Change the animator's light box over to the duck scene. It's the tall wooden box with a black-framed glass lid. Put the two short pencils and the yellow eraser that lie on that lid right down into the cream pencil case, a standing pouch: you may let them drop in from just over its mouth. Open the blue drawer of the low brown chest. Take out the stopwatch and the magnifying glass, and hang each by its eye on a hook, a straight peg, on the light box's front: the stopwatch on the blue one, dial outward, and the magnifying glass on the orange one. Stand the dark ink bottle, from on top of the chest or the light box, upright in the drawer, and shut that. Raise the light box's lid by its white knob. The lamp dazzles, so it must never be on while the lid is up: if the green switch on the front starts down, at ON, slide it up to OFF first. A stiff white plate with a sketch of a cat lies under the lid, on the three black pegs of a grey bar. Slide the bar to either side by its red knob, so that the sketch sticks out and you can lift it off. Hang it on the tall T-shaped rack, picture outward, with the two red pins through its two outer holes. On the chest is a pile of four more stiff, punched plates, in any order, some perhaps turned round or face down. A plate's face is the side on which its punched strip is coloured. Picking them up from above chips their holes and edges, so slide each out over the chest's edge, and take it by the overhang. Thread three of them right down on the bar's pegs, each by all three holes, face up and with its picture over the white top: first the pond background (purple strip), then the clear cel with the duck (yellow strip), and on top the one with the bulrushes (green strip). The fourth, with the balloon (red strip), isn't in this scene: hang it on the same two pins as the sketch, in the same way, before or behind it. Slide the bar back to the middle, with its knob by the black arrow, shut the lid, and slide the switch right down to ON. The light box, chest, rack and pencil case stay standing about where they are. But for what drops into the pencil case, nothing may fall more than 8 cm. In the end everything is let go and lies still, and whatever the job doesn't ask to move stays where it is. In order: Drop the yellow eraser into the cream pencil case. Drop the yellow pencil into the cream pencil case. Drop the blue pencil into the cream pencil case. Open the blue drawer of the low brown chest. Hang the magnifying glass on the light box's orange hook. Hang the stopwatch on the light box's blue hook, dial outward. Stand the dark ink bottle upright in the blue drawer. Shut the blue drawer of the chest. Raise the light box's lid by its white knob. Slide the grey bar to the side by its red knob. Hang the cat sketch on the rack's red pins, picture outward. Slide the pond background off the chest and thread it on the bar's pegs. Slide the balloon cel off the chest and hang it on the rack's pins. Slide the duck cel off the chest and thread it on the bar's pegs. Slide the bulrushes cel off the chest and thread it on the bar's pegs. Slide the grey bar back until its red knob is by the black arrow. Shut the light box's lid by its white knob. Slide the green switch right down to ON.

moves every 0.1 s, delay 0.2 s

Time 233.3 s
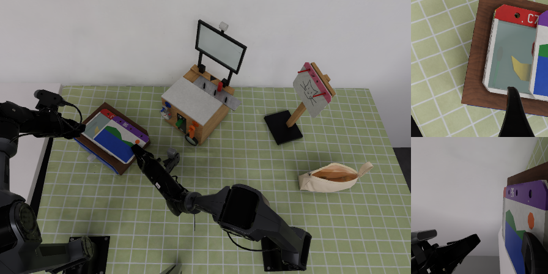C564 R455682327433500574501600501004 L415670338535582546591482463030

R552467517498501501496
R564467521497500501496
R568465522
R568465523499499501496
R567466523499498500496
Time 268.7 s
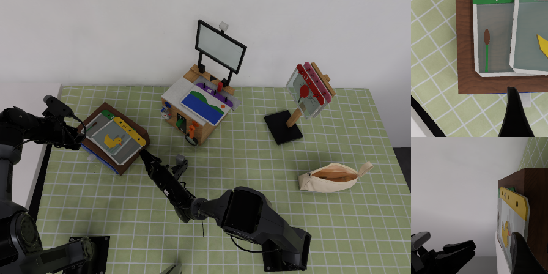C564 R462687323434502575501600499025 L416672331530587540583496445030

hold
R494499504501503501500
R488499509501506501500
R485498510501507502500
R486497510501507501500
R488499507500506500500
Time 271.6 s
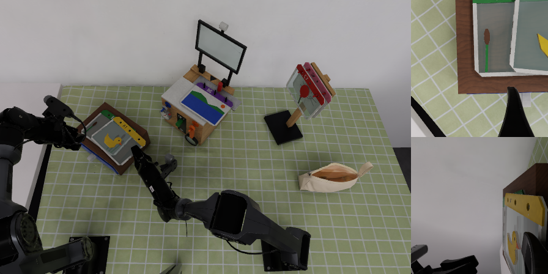C564 R454687328444499583499600501004 L416672331530587540583496445030

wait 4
R500491500
R500481500
R505474502
R509467504
R529462511500500502496
R547460518500500503496
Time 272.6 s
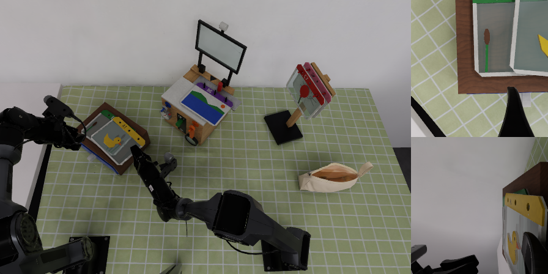C564 R454684327443502582501600499004 L416672331530587540583496445030

R561460523500500504496
R566459523500499505496
R567459520501497505496
R567460518501496505496
R566460518502496505496
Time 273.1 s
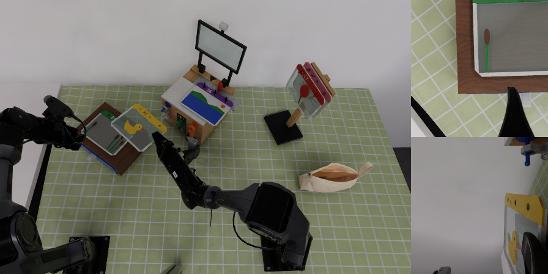C564 R475673335444504583501600496004 L416672331530587540583496445030

R566461518503496504496
R562464520505496503496
R558466522505496501496
R551472522505497500496
R545477520504497498496
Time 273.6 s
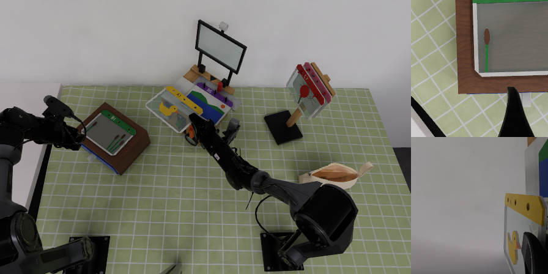C564 R503660346441502581497600496004 L416672331530587540583496445030

R537484518503497499496
R532487516503497499496
R524492512503497501496
R518497509503497502496
R511501506503498503496
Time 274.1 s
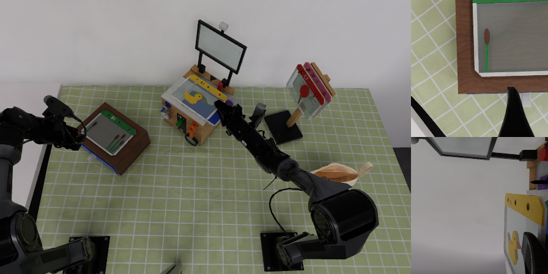C564 R522657356440504580502600497004 L416672331530587540583496445030

R507501504503498503496
R505499502503499503496
R504498500503499503496
R503497499503499502496
R502496499503499502496
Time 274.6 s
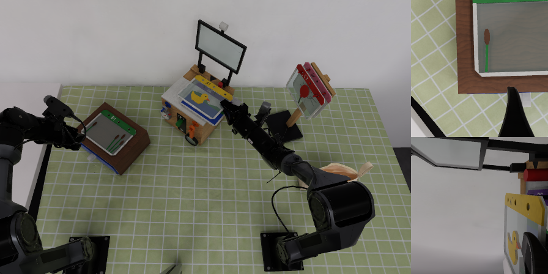C564 R525661358439504579502600497004 L416672331530587540583496445030

R502496499503499502496
R502496498503499502496
R502494498503499502496
R501493498503499502496
R501493498503499502496
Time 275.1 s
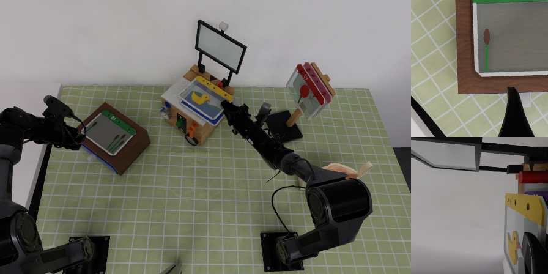C564 R525663358439503579501600497004 L416672331530587540583496445030

R501492498503499502496
R501492498503500502496
R501492498503500502496
R501492498503499502496
R501492498502499502496
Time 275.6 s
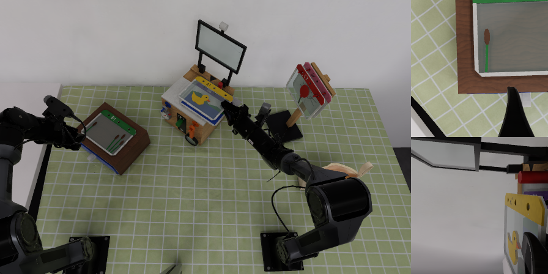C564 R525663358438503579502600497004 L416672331530587540583496445030

R501492498502499502496
R501492498502500503496
R501492498502500503496
R501492498502500503496
R501492498502500503496
R501492498502500503496
R501491498502500503496
R501491499502500503496
R501492499502500502496
R501492499502500502496
R501492499502500502496
R501492499502500502496
R501492499502500502496
R501492499502500502496
R501494499
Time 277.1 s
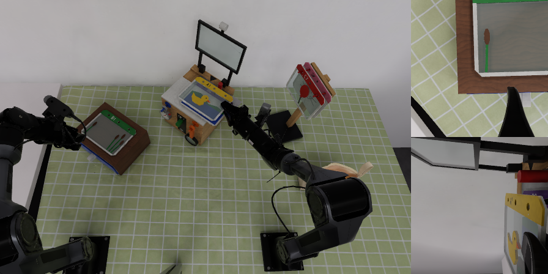C564 R525663358438503578502600498004 L416672331530587540583496445030

R501496500
R501497500
R501498500
R501498500
R503501501
R505504501501500501496
R505504501
R504506502
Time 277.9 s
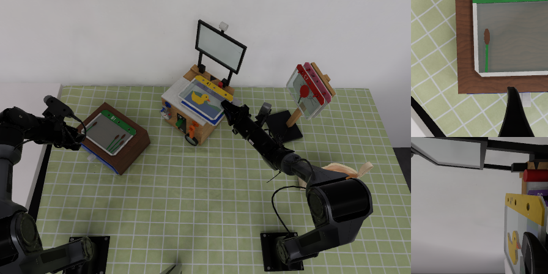C564 R526661358438500578500600500004 L416672331530587540583496445030

R502507501
R502507501
R501506500
R500505500
R500505500
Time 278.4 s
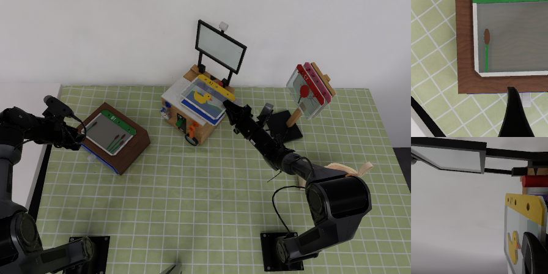C564 R527662359438499579499600500004 L416672331530587540583496445030

R499505500
R499504499
R499504499
R499504499
R499504499
R499504499
R499504499
R499503500
R500502500
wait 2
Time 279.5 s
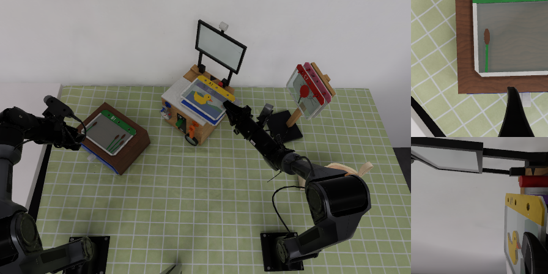C564 R527663358438500578500600500004 L416672331530587540583496445030

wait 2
R500502500500499500496
R500504500
R500504500
R499503500
hold
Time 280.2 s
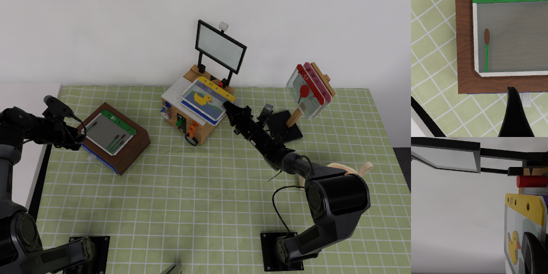C564 R527664358437500578500600500004 L416672331530587540583496445030

hold
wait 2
R500503500
R500506500
R500506500
R500506500
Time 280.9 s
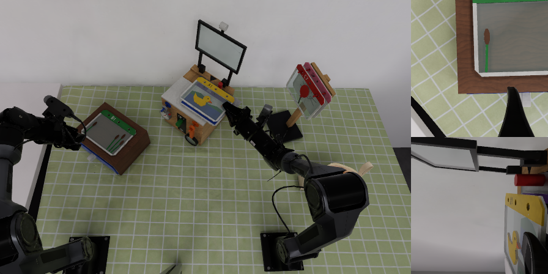C564 R527665358437500577500600500004 L416672331530587540583496445030

R500506501
R500506500
R500506500
R500504500
R500504500
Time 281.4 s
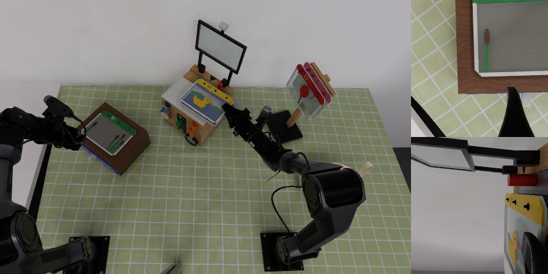C564 R527667358437499578500600501004 L416672331530587540583496445030

R500503500
hold
hold
hold
hold
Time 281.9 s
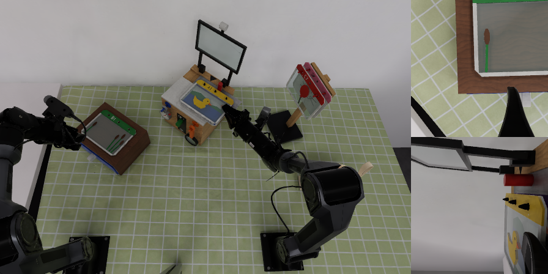C564 R527668358437500578500600500004 L416672331530587540583496445030

R500500500500500500514 L501503518500501499500
R499500500500500500510 L501507536499501498500
R502504497500500500506 L503510548499500497500
R505512493 L507511551500500496500
R513512483498501498500 L509511545500500496500
R521511475497501497500 L509510540501500496500
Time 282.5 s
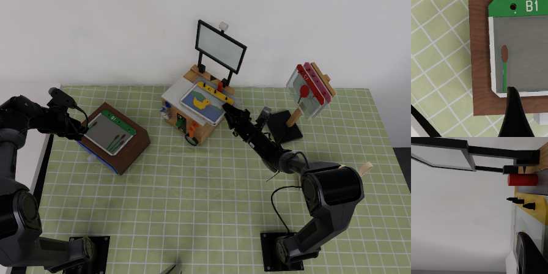C564 R527667358437497577498600502014 L416677343533587536582492444030

R522511470496501496500 L507512529502499497500
R518509468496500495500 L506514519502499498500
R492515465495497495500 L504514512
R470522463494494495500 L503514508
R451528461493493494500 L504511505
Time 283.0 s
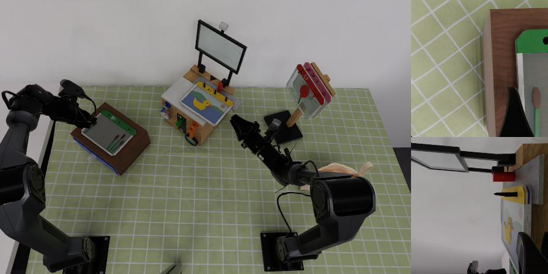C564 R534670346438502579501600497014 L417684353536587535582488444030

R444530462493495494500 L506509503
R439526468495497494500 L510504500
R436525474496499494500 L515502496
R433521480497501495500 L522502490
R429515484499502497500 L528502484
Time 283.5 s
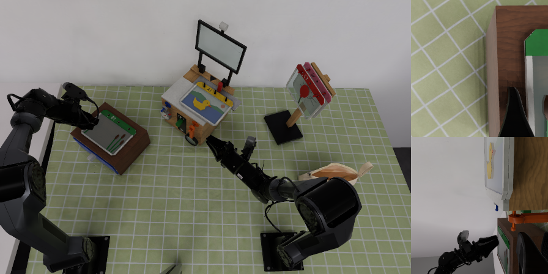C564 R512678331431509572505600493014 L418687353535586537583490445030

R431513486500503499500 L528502483
R434514484500503500500 L527502484
R443515483499503500500 L524502486
R449515483499502500500 L520502488
R458515484499502500500 L517502490
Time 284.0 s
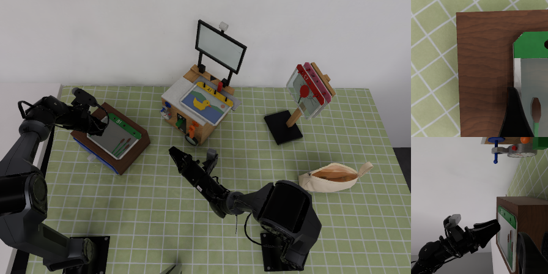C564 R480682322433507574505600496014 L426687348534586538583492444030

R463516484 L514501492
R469514489499501500500 L512501493
R473511494 L511501494
R479508501500500500500 L510501495
R483506505501500500500 L509501495
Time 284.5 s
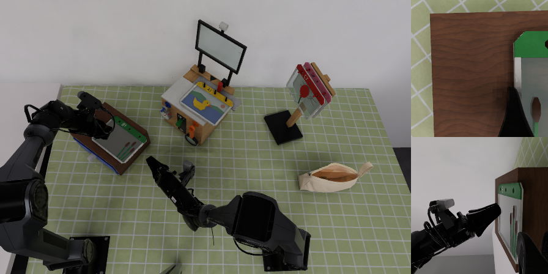C564 R466686317435505575503600496014 L430687346535586538583491444030

R487505507 L509501495
R490504507 L509501495
R493504506 L508497496
R494505505500499499500 L506493496
R494506504 L506482499500500499500
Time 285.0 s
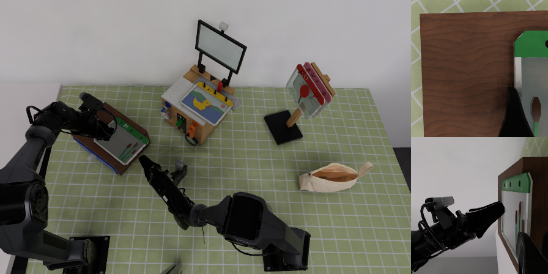C564 R461686319435502576501600498014 L431687345535586537583490444030

R494506503 L506471501502501499500
R495504502 L510456504506502497500
R495503500 L514447506509503497500
R496504500 L516447505510503496500
R496504500 L516450503509503496500
